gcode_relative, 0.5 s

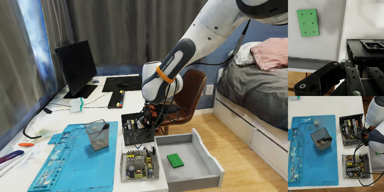R 595 140 48, -1 0 -100, 23 97 0, 4. Camera -1 456 535, 83 -38 -40, -43 -90 -2

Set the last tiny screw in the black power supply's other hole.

G91 G1 X-0.1 Y0.0 Z0.7 A0.0 B0.0 C0.0 S0.4
